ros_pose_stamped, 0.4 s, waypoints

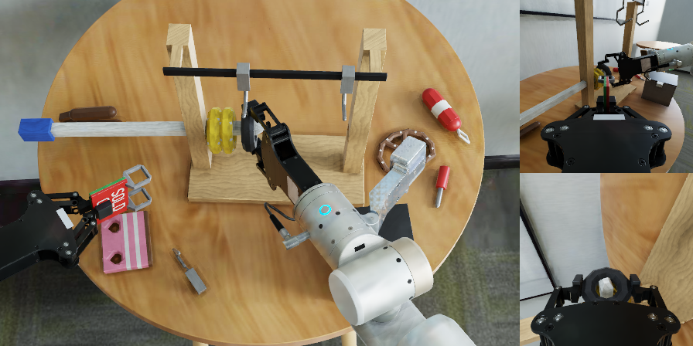R 596 33 99, 82 49 -30, -31 -5 -95, 53. L 479 200 140, 57 -80 -17, -81 -58 4, 6. Camera 150 3 877, 45 3 -89, 2 -100 -2
right_pose: {position: {x: 0.5965, y: 0.0334, z: 0.0987}, orientation: {x: -0.675, y: 0.437, z: -0.265, w: 0.531}}
right_gripper: {position: 0.0533}
left_pose: {position: {x: 0.4788, y: 0.2002, z: 0.1401}, orientation: {x: 0.687, y: -0.337, z: 0.564, w: 0.309}}
left_gripper: {position: 0.0057}

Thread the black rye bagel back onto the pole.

right_pose: {position: {x: 0.5964, y: 0.0414, z: 0.0947}, orientation: {x: -0.674, y: 0.440, z: -0.269, w: 0.529}}
right_gripper: {position: 0.0426}
left_pose: {position: {x: 0.4787, y: 0.2000, z: 0.1401}, orientation: {x: 0.688, y: -0.337, z: 0.564, w: 0.308}}
left_gripper: {position: 0.0000}
